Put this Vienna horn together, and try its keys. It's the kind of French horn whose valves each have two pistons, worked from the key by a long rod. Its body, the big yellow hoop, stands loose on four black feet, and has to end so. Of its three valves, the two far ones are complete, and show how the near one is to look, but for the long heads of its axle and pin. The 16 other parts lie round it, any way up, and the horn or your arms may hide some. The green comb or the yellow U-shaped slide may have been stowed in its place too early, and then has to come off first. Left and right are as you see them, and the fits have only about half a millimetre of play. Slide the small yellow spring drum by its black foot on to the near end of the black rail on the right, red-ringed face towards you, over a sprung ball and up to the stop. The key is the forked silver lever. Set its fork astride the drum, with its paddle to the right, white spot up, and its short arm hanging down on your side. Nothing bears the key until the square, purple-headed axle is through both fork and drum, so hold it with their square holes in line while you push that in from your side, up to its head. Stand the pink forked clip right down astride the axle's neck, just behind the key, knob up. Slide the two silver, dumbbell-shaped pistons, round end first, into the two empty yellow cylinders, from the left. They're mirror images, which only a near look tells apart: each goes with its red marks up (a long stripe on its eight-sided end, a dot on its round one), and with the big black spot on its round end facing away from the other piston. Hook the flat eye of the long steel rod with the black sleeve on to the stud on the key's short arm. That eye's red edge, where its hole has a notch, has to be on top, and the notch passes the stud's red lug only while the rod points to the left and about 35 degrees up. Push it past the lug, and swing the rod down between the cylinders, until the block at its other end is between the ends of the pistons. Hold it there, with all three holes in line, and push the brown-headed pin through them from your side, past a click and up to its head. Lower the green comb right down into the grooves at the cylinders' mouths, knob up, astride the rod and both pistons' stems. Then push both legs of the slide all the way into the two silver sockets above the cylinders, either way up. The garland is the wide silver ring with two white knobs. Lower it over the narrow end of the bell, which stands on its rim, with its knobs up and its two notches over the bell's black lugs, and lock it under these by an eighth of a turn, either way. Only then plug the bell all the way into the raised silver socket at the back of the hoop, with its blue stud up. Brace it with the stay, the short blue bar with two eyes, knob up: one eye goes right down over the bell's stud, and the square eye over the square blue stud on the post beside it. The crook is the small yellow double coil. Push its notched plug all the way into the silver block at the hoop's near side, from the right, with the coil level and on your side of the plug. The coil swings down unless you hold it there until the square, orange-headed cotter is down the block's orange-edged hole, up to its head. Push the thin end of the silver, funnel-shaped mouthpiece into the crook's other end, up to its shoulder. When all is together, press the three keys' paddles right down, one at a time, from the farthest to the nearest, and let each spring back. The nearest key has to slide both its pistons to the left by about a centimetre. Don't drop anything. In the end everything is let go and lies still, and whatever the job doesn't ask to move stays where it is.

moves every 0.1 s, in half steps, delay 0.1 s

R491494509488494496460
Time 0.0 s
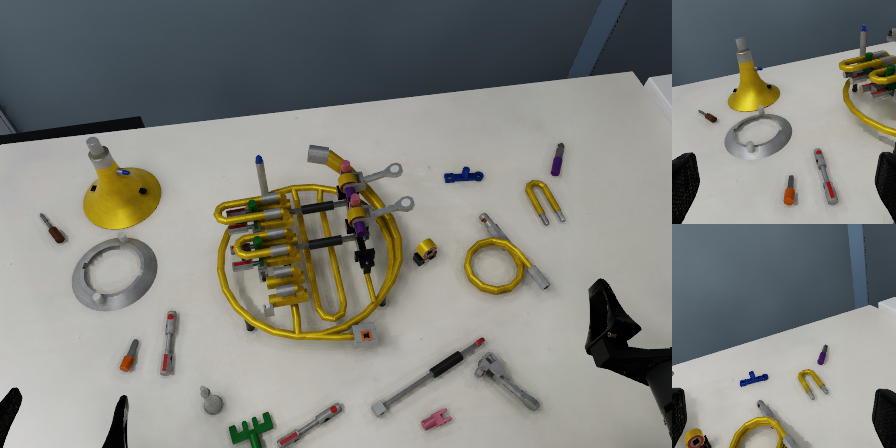C556 R579631315498517599597526498100 L431643291500523597599513497100

R479488517477488492460
R467482531466480487469
R461478540460476482488
R455484552457474477500
R452492559457472477500
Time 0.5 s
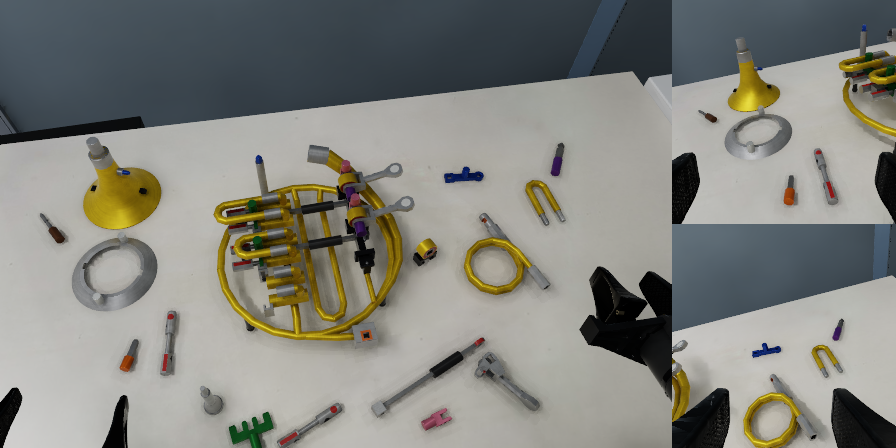C556 R573629320489536593597522503054 L431643291500523597599513497100

R447504567455470475500
R442514570456468473500
R436528573458468473500
R434538575458466473500
R432554574458466473500
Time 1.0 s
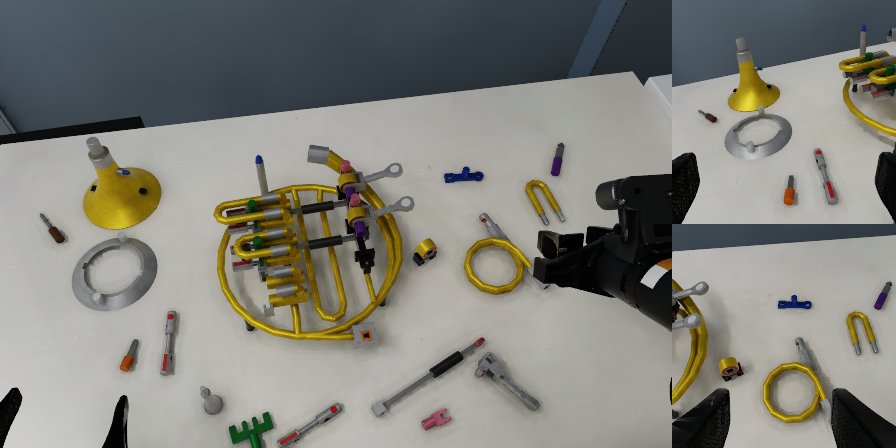C556 R561631333479566572598511519054 L431643291500523597599513497100

R428564572458466473500
R423582565458466473500
R422594561460464473500
R425606551464466474500
R428614543466466474500
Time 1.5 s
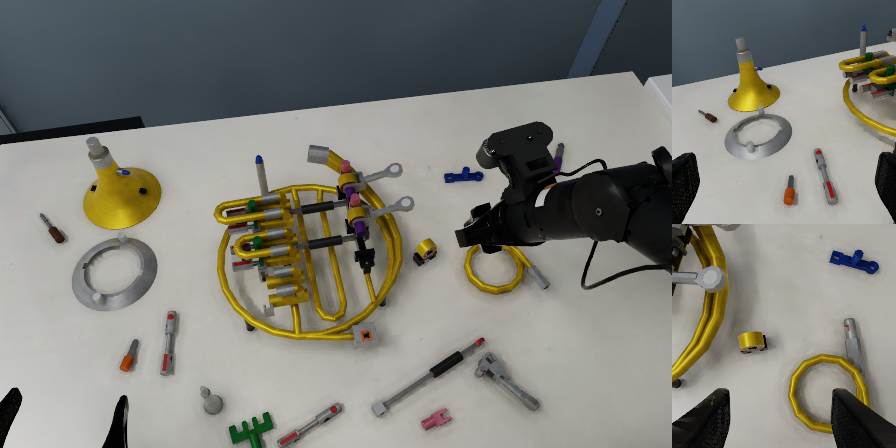C556 R545647347479588542592504539054 L431643291500523597599513497100

R440616533471470477500
R449614526475474480500
R469600519486484488500
R483586516493490493500
R494550513501494496500
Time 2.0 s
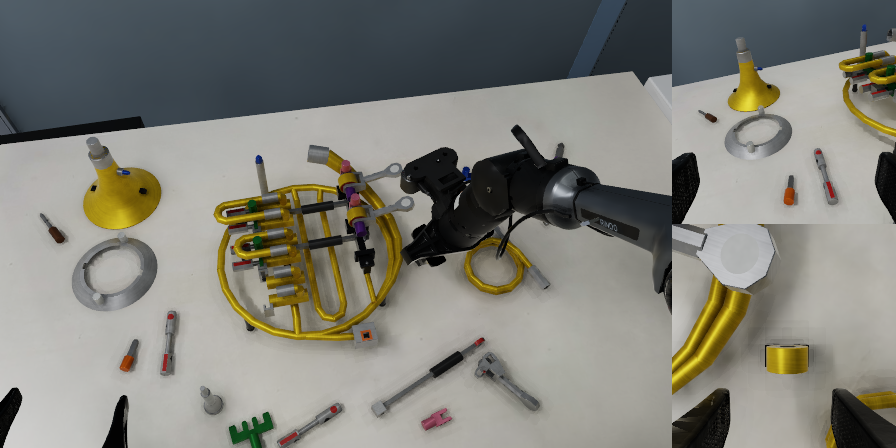C556 R534671352485597521585502553054 L431643291500523597599513497100

R496522512
R497506508
R497504504
R499504504
R499504504
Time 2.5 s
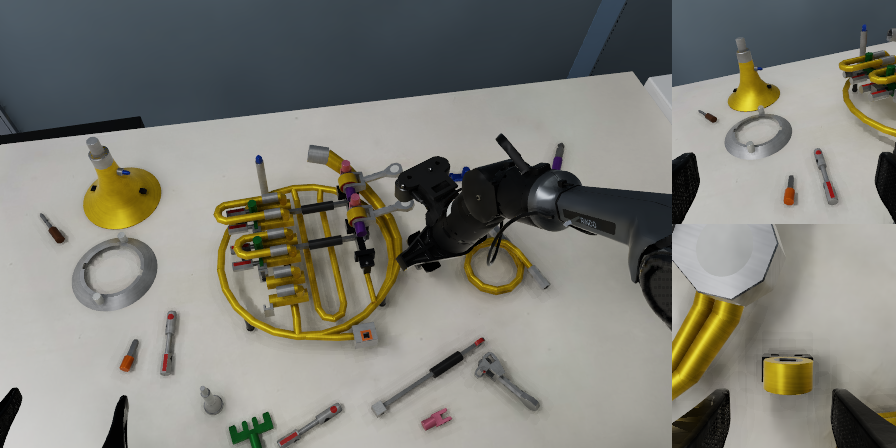C556 R534675353485597521584501554054 L431643291500523597599513497100

hold
hold
hold
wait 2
R499512506
R498522510502502500500
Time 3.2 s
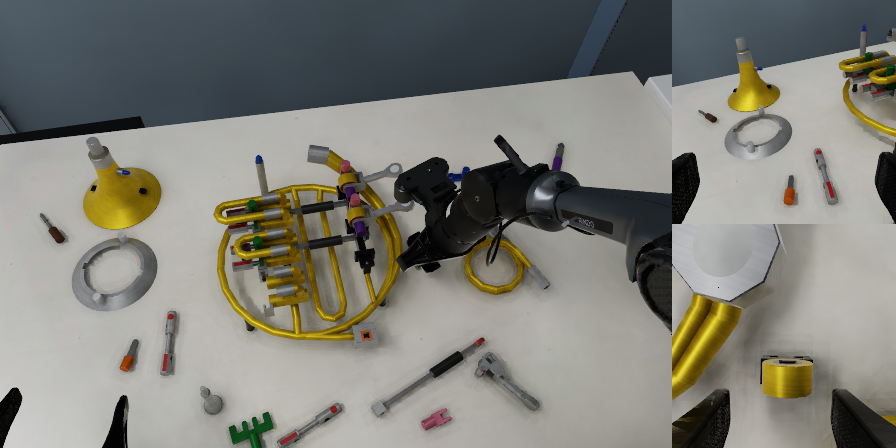C556 R534676353486597521584500554054 L431643291500523597599513497100

R498520510
R496518510
R497516508
R497516508
R497514508
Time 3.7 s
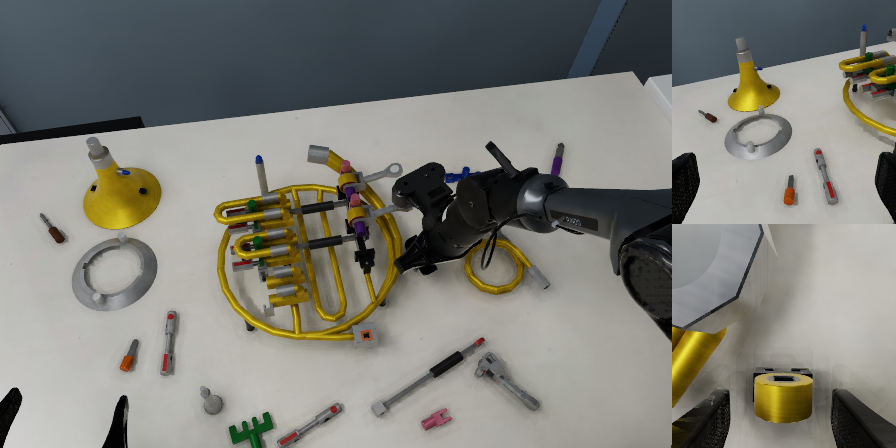C556 R534680355486597522584500554054 L431643291500523597599513497100

R495514507502502502493
R495514507502502502493
R495512505
R498508502
R498504502
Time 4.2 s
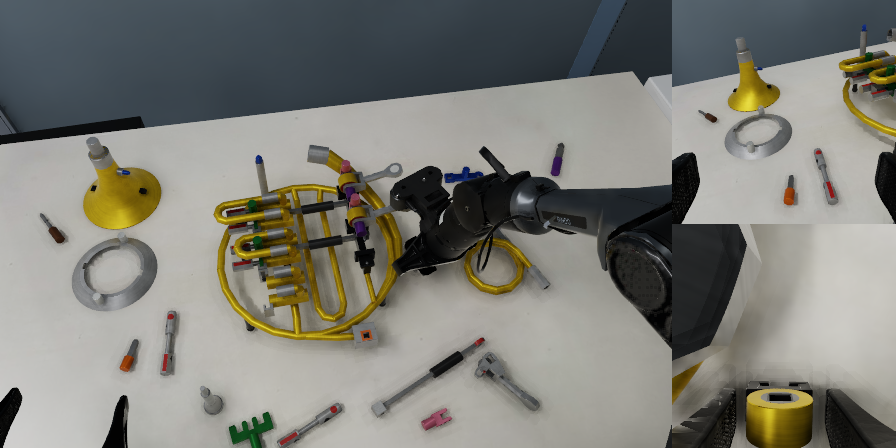C556 R533683356486596523584499554047 L431643291500523597599513497100

hold
hold
R498500500500502502482
R498498500500502502482
R498500498500502502491
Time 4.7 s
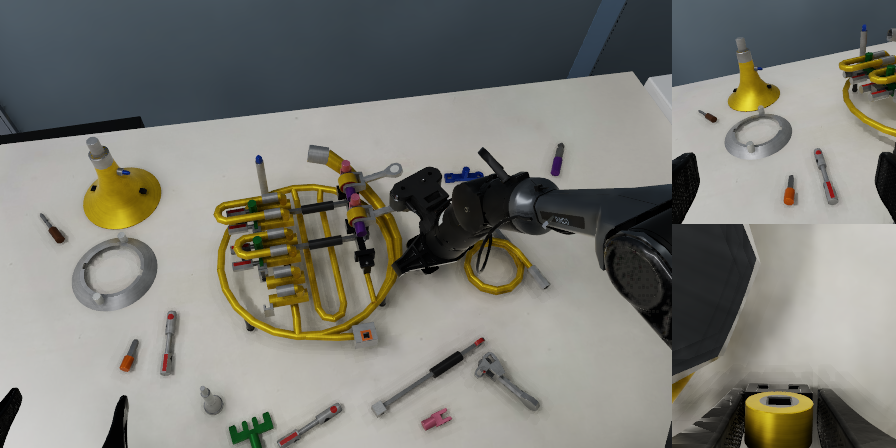C556 R533683356486596523584499555035 L431643291500523597599513497100

hold
hold
hold
R500500498500500500468
R500500498500500498468
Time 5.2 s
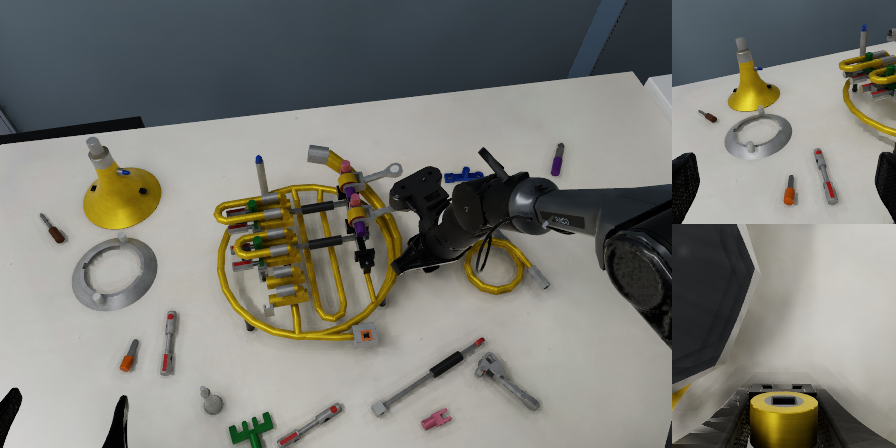C556 R533683356486596523584500554032 L431643291500523597599513497100

R500500498500500498469
hold
hold
hold
hold
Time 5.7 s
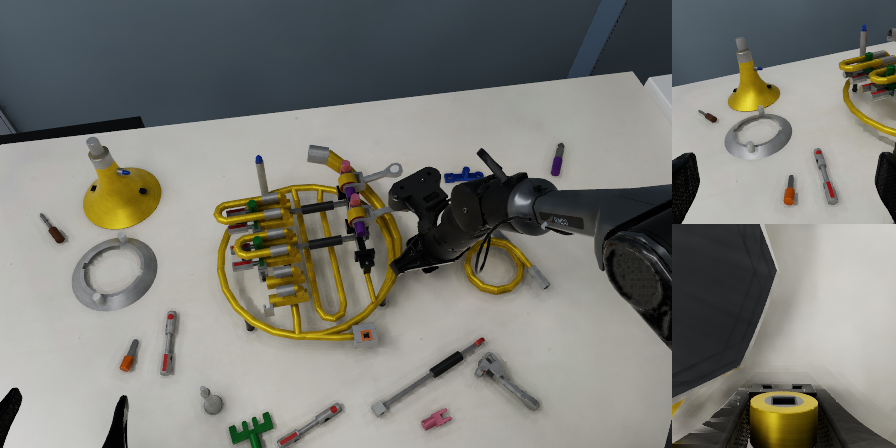C556 R533683356486596523584500554032 L431643291500523597599513497100

hold
hold
R502480500 L515504506490508500500
R504462501 L532508513480516499500
R493438491500504502490 L544506517474520498500
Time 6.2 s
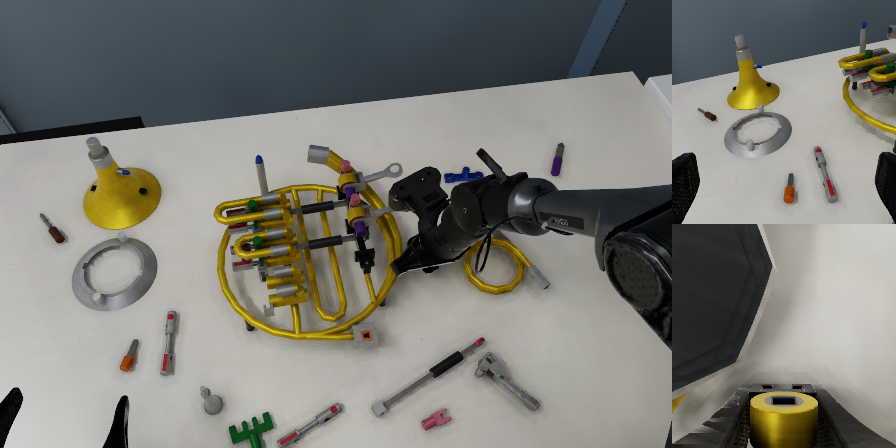C556 R533683356486596523584499554032 L432644291501526597599514495100

R482420487500508502490 L550500520476524496500
R476422486500510502490 L544498517480520497500
R462432474500514502490 L542496519485518496500
R454444458498518502490 L539492522486518496500
R448448447496522501490 L541490525488518496500
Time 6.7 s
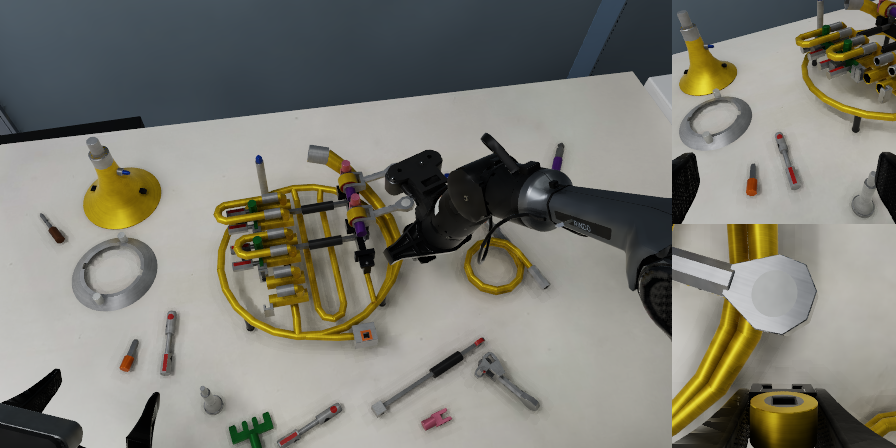C556 R529670352487596523588500548032 L440645294515540590597510480100

R446460443498524502490 L542480531493520495500
R445470439498528502490 L547476536495518493500
R464480460500520502490 L534478528499512494500
R485488481500512502490 L520484517501506496500
R498490498 L509490509
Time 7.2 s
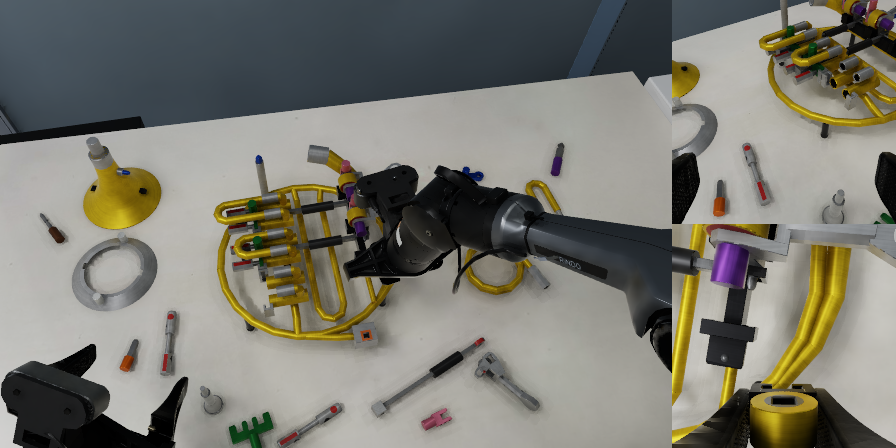C556 R519665341490597524594501535032 L447643299524545586595506470100

R504494501 L505492507
R504494501 L505492505
R504494501 L505490505
R502496500 L505492505
L504494503
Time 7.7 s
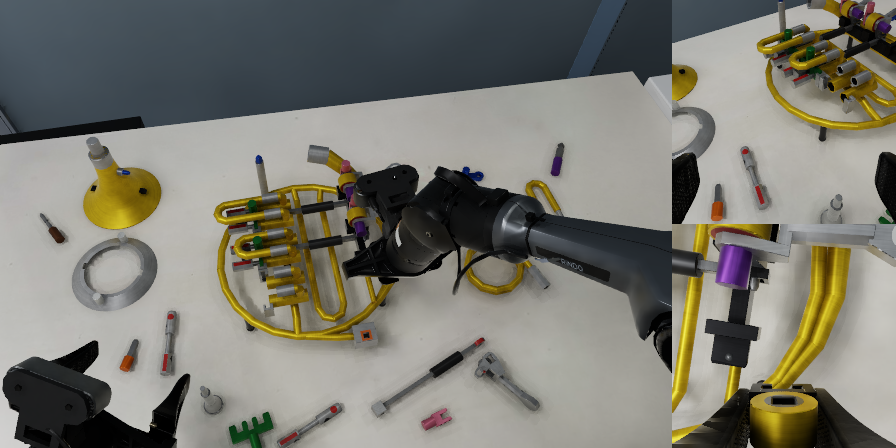C556 R518664341490597524594501534032 L448642299525545586595506469100

hold
hold
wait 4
R489488494502506500490 L503510505492502501500
R480480485502510500490 L507518509486504502500
R462494472502518500490 L512518514484508499500
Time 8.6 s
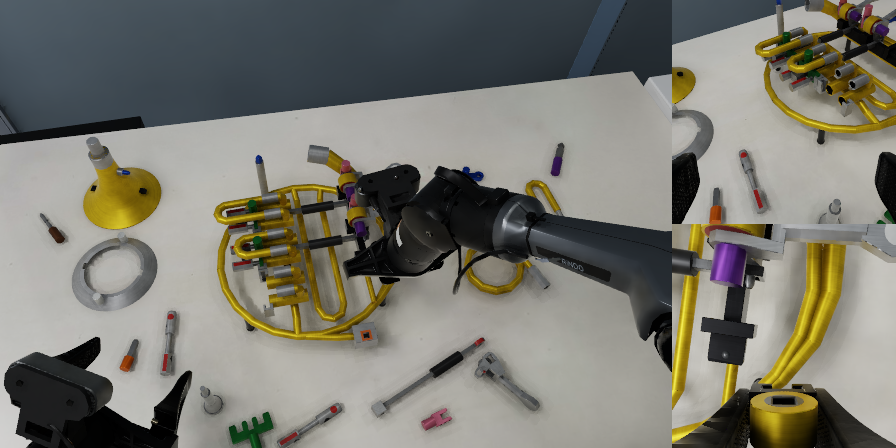C556 R519664340491597524595501532032 L448642300526546585595506468100

R450512460502522502490 L516514515486510498500
R459518467502516502490 L513508508492508497500
R472528487500510500490 L512500512497510495500
R481534507498506498490 L516496517499512494500
R483528520 L517486523503512494500
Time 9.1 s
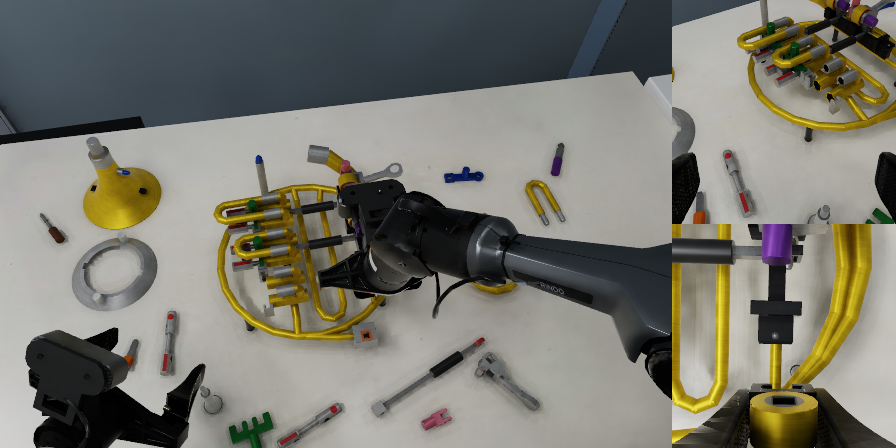C556 R512664335494596526598501521032 L451643303531551581593502463100

R484516522 L518480525505512493500
R487508518 L515480521505508493500
R492506513 L510484516505506495500
R497510506 L506486513505504495500
R498510502 L506488513507504497500
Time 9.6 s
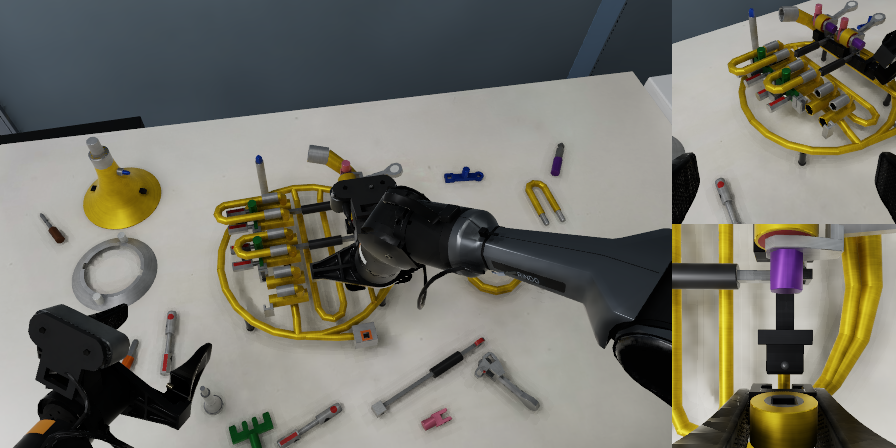C556 R510666339494596527598501519032 L453639308536546581591501459100

R498510500 L506488511507504497500
R498510500 L506488511507502497500
R498510500 L504486513505502495500
R498508500 L503490509
R498504500 L503494505
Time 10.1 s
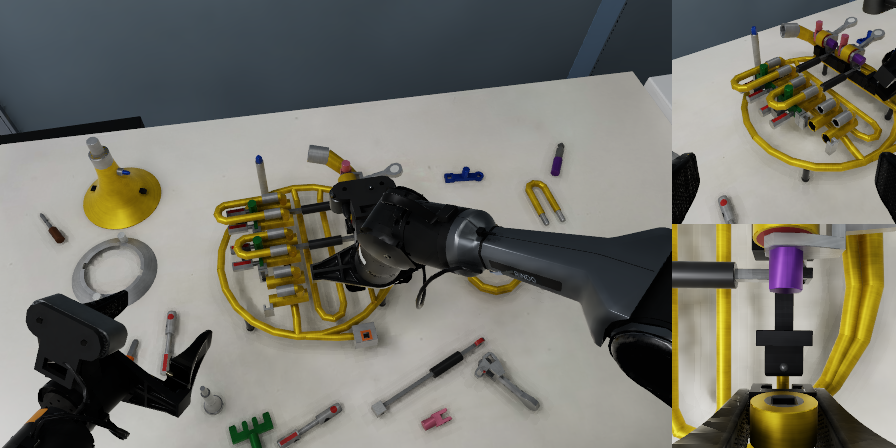C556 R510667339495596526598500519032 L453637311537543583591501459100

L506496501
L506498499
L507498497
L507500497
L507500497
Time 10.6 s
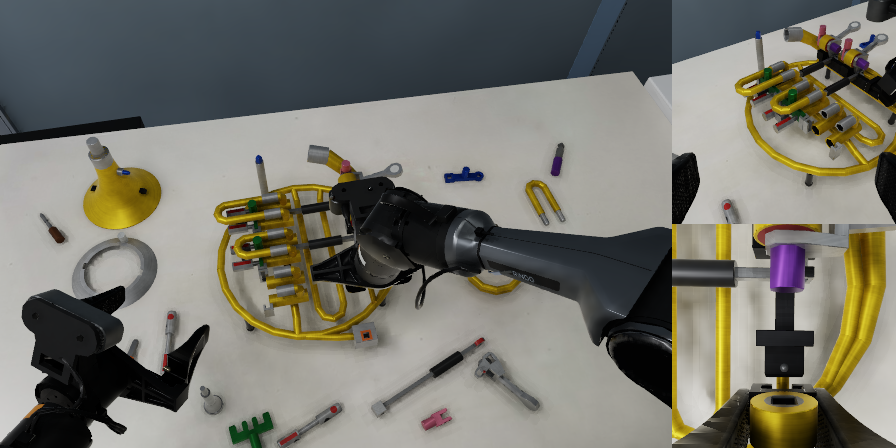C556 R510667339495596526598500520032 L453636311537542583591501459100

hold
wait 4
R502502500
R504502503
R504502503
R503502505
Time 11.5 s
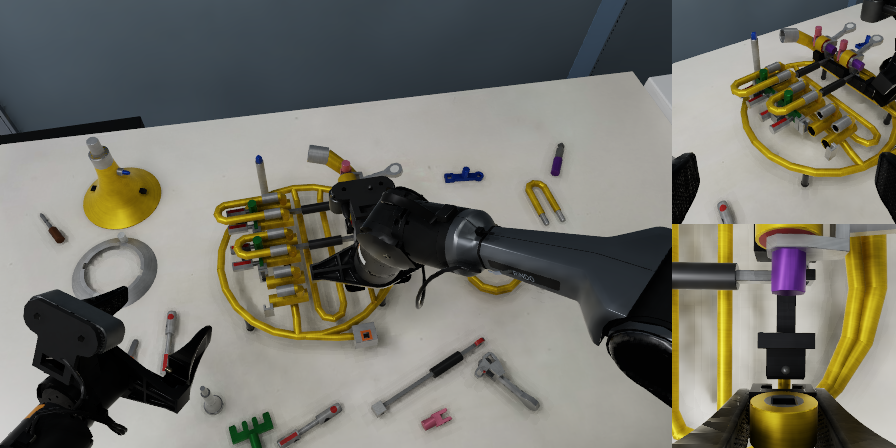C556 R510667339494596526598500520032 L454636311538542582591500458100

R501502506
R499502508
R499500508
R499500508
R499500504
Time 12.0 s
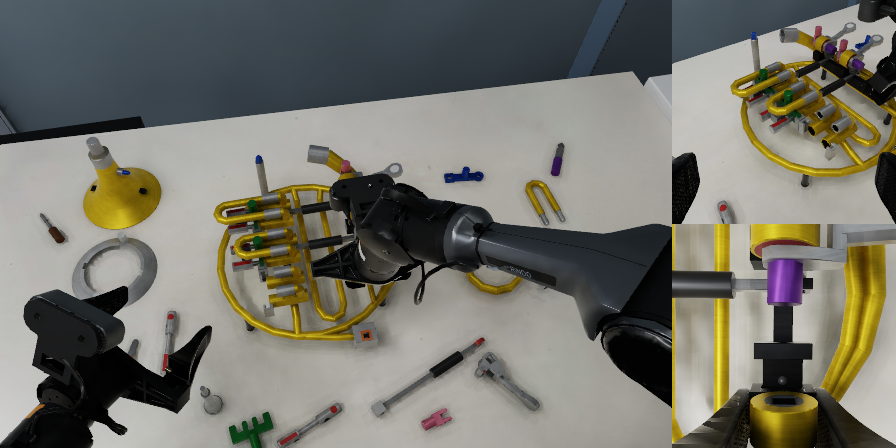C556 R510668340494596526598500520032 L454636311538542582591500458100

hold
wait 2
R500500500500498498490
R498498500
R498498502
R499498504
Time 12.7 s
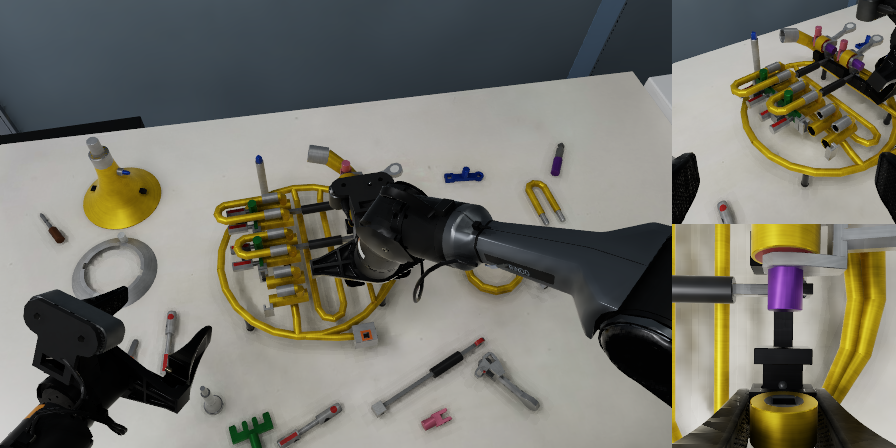C556 R510668341495596526598500520032 L454636311538542582591500458100

R499498508
R498498512
R496498515
R495498519
R496498515
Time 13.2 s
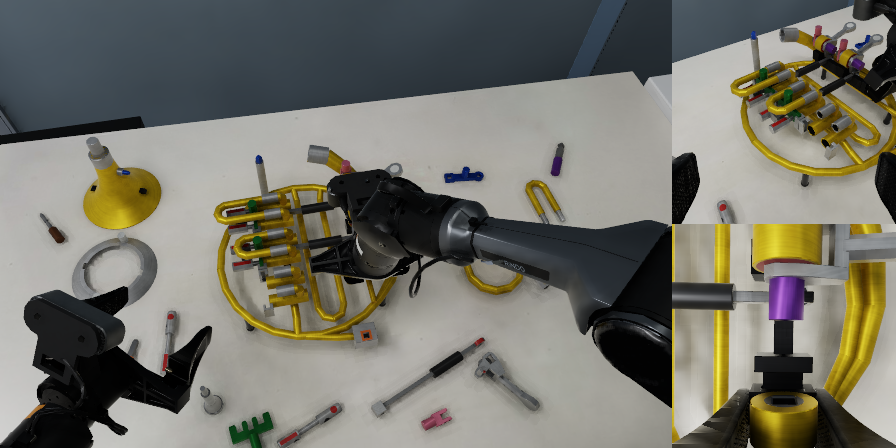C556 R510668342495596526598499520032 L454636311538542582591500458100

R498498512
R499498508
hold
hold
hold
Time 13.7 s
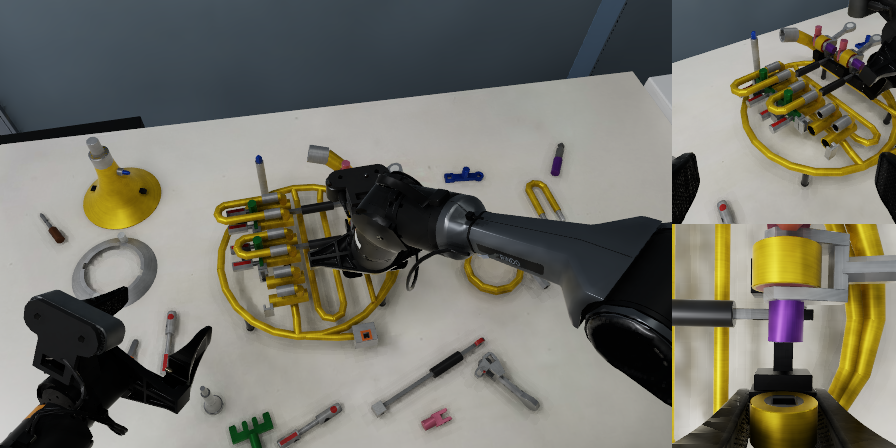C556 R509668344495596526598499521032 L454636311538542582591500458100

R500500500
R500500498
R500500498500498500514
R500500498500498500512
R500500500500500500510
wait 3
R501492496
R501484492
R502468488
R503454482
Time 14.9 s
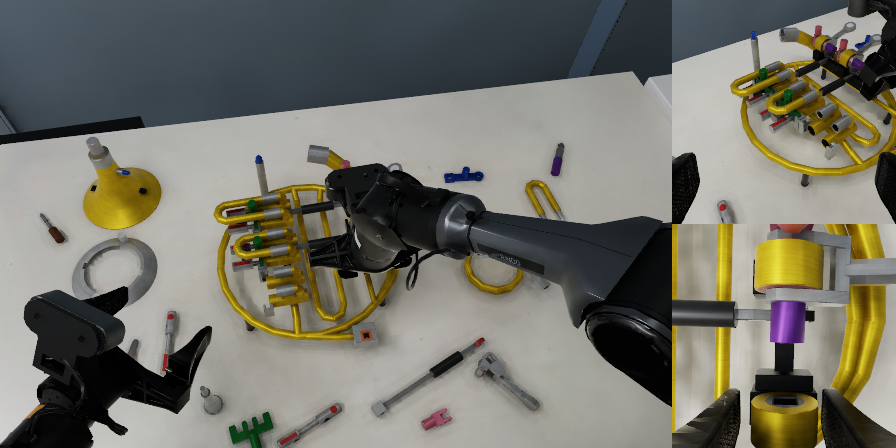C556 R509667344495596526598499521043 L454636311538542582591500458100

R501460484
R498476488
R498490490
R499494492
R499494492
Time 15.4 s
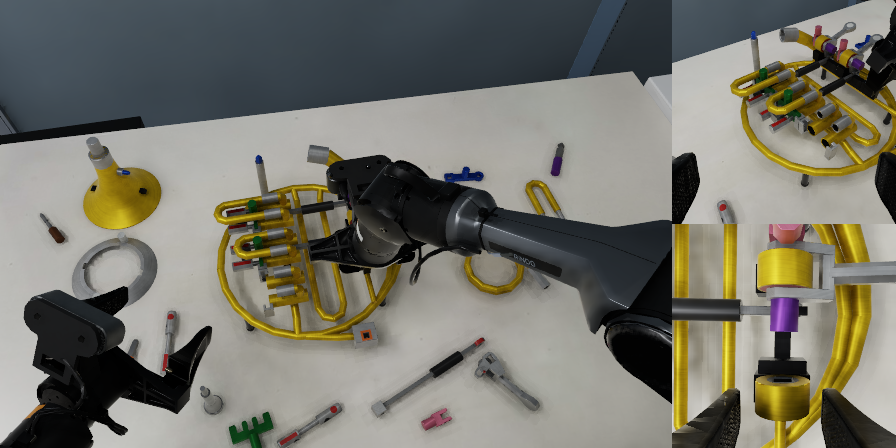C556 R510662343495596527598500521043 L454636311538542582591500458100

R499494492
R499494494
R499496496
hold
hold
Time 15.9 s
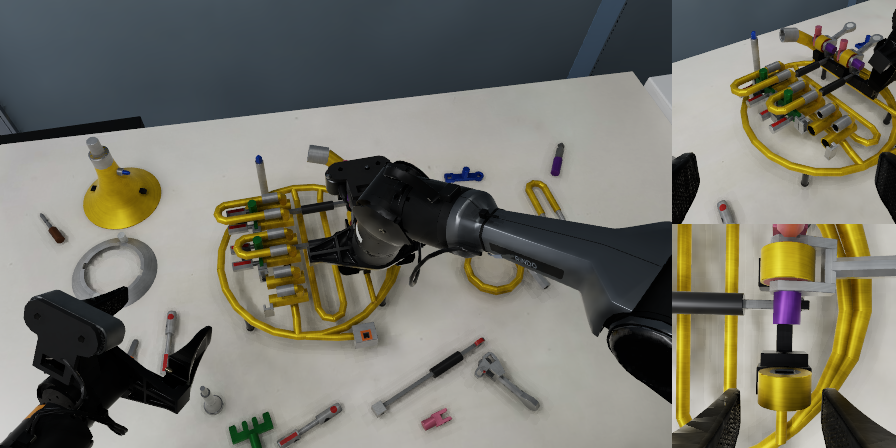C556 R509662342495596526598499521043 L454636311538542582591500458100

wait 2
R516472529502504500500
R532442556504510501500
R558432592504520501500
R582438612504524501500
R599456617502526500500
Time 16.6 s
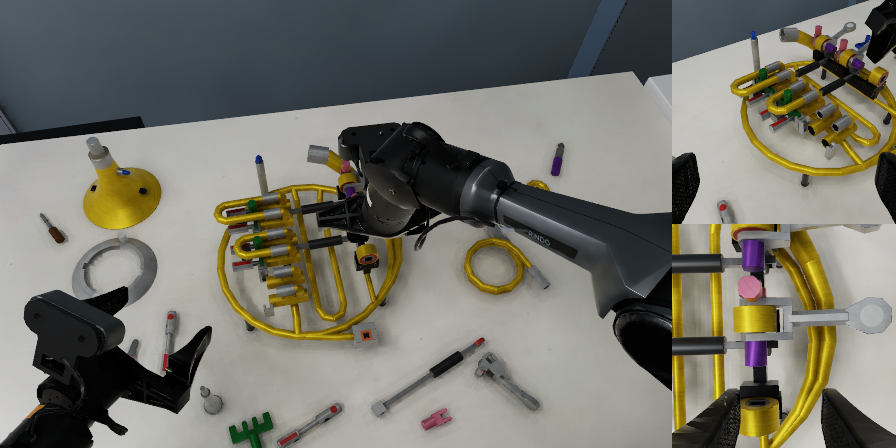C556 R514652352495596529599501514043 L454636311538542582591500458100

R610476614498526498500
R619492608496526497500
R626498603496524497500
R633506594496524497500
R636510588494524497500
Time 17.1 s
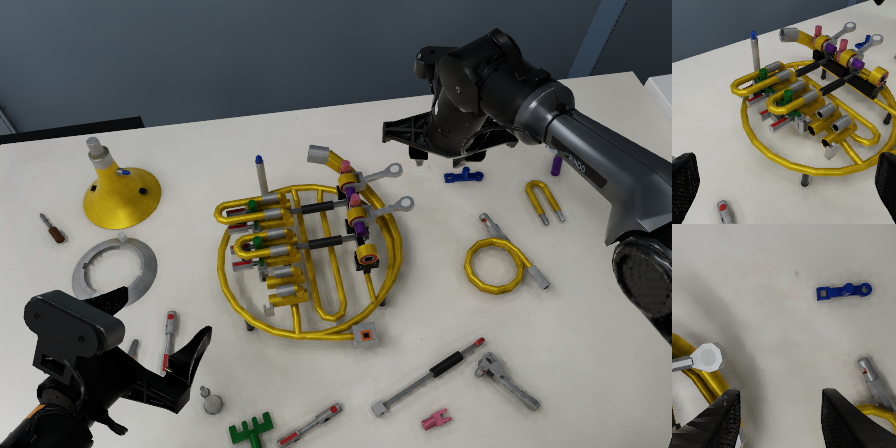C556 R536646375500595530600501495043 L454636311538542582591500458100

R640520579494524497500
R642526573494522499500
R648536564496522499500
R649544558496522499500
R648558550494520499500
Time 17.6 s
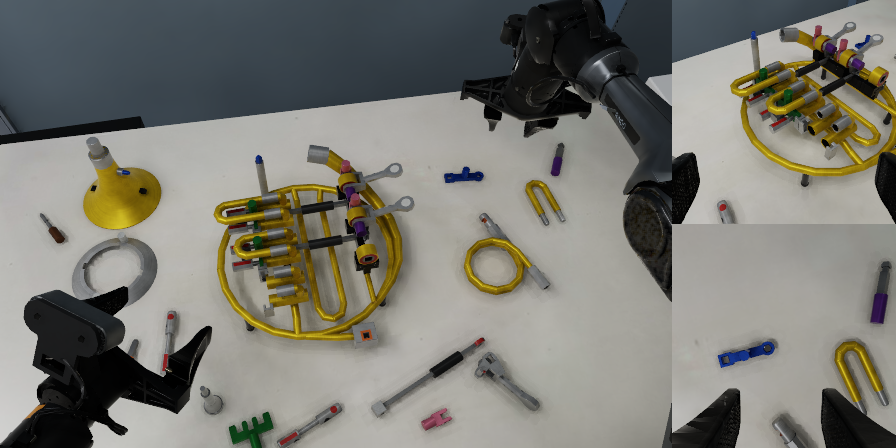C556 R564648391506596528597501477043 L454636311538542582591500458100

R645568545494520499500
R624592534494516501500
R603612526494514501500
R563612524498506502500
R533606523
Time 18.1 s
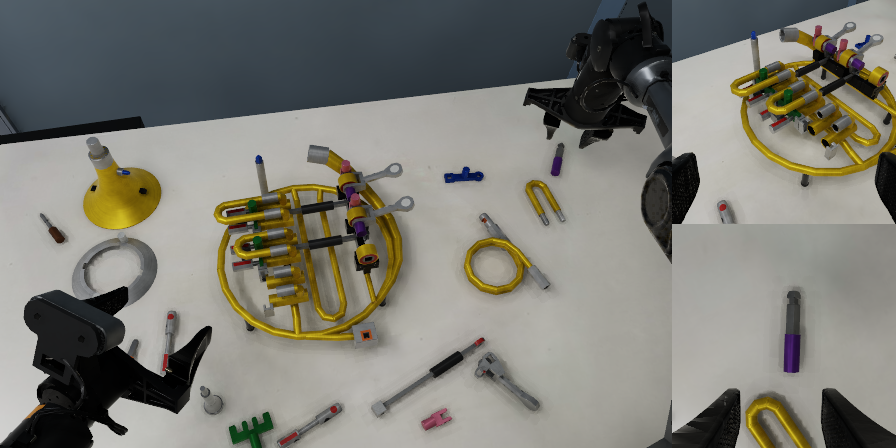C556 R590664398509597523593500464043 L454636311538542582591500458100

R512570516
R505540509
R506520503
R506512501
R506514501
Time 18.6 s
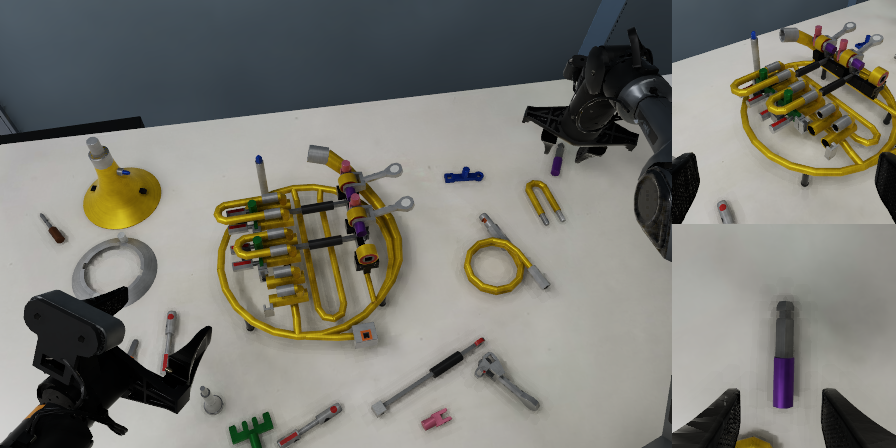C556 R592673400509597523593500464043 L454636311538542582591500458100

R506512501
R506512499
R504510499
R504508499
R502504498
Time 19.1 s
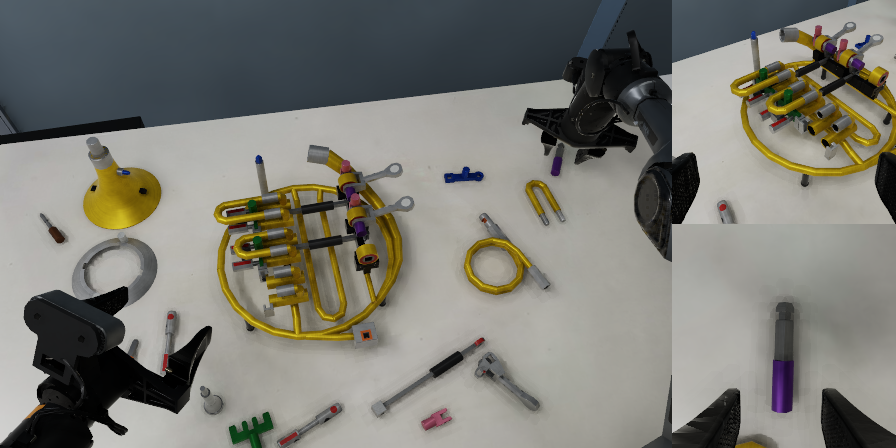C556 R592674400509597523594500465043 L454636311538542582591500458100

hold
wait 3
R499512504
R499522506
R499524506
R499524506498502500500
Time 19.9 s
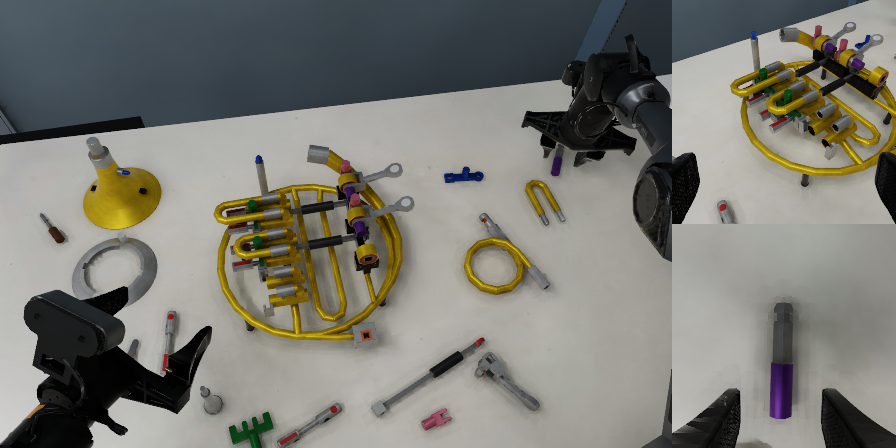C556 R592677401508597523594500465043 L454636311538542582591500458100

R499522506
R501518508
R499512508
R500510510502502498486
R500510512504502499486
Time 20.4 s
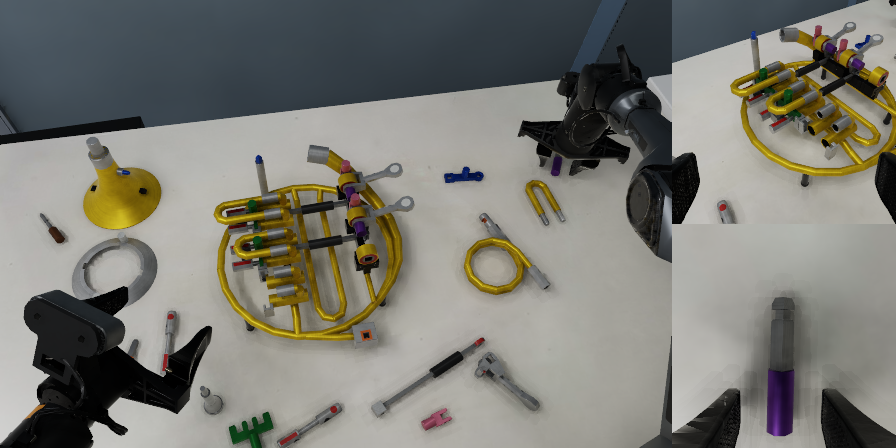C556 R592682400508597521594500465040 L454636311538542582591500458100

R502508512504502499493
R500504510
R501500506
R501496506
R501496506
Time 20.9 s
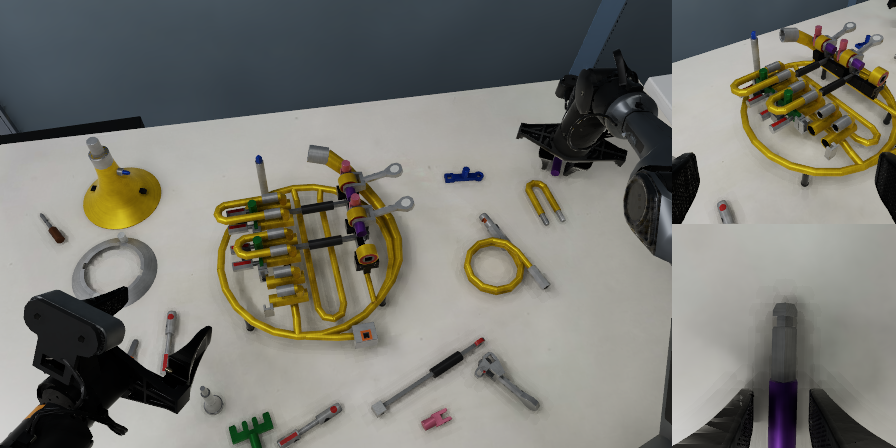C556 R592684401508597522593500464030 L454636311538542582591500458100

R501496504
R501496504
R501496504
R501496504
R499498504
hold
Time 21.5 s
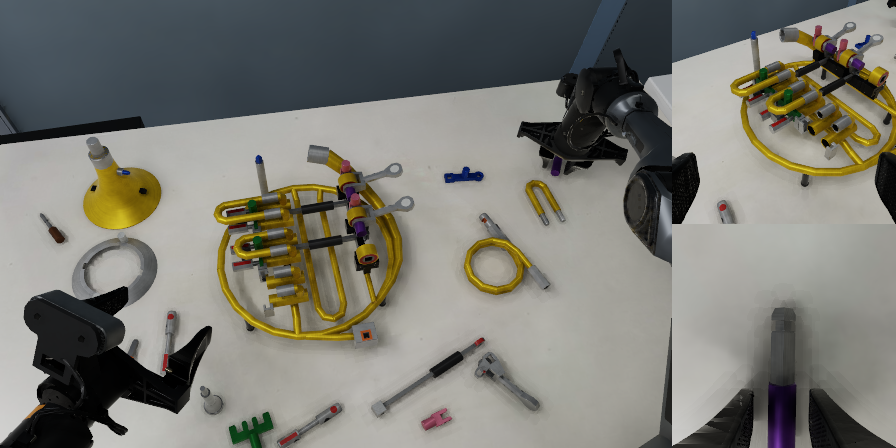C556 R593683402509597523593500463030 L454636311538542582591500458100

hold
R498500500500500500482
R498500500500500500482
R498500500500500500491
hold
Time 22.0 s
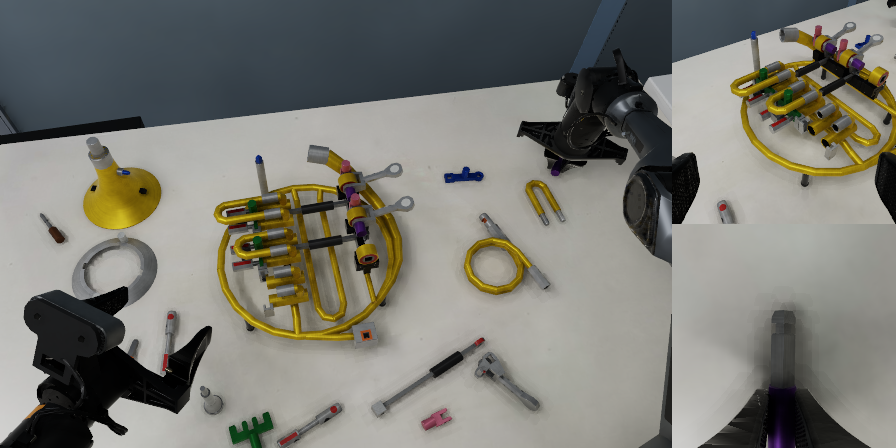C556 R593683402509597523593500463014 L454636311538542582591500458100

hold
hold
R498500500500500502486
R498500500500500502486
R498500500498500500487
R498500500
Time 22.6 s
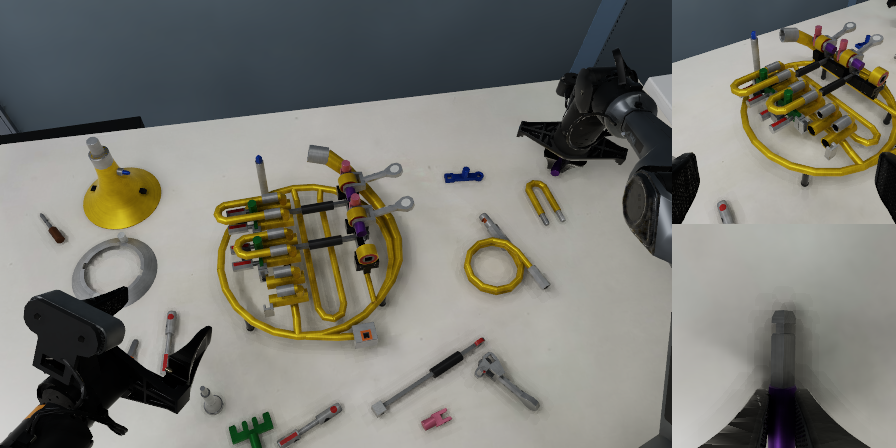C556 R593683402509597523593500463014 L454636311538542582591500458100

hold
hold
R503500496
hold
hold
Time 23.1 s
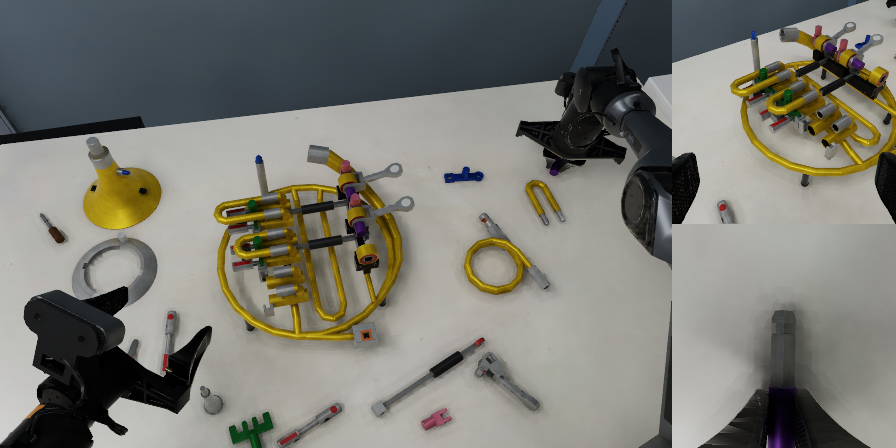C556 R592683402509597523593500464014 L454636311538542582591500458100

hold
R502480498
R502460498
R469444489500498500490
R436432480502496498490
